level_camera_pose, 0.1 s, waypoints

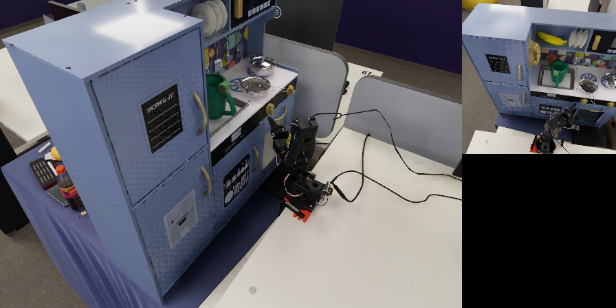R 131 655 851, -28 8 96, 33 94 2, 33. Camera 751, 0 68 73, 100 0 0
R533664463472508596533594502033

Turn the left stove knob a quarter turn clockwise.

R533663471474500597521598505030
